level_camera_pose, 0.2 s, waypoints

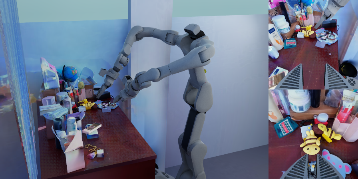R -278 755 1926, -56 82 -12, -22 0 98, 19. L -100 672 1621, -45 64 62, 84 6 54, 54. Camera 853, 0 34 94, 100 0 0
R431689731444582488478500598019 L475668655455564562584506554054

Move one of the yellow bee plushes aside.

R431689731443582488478500598021 L475668655455564562584506555055
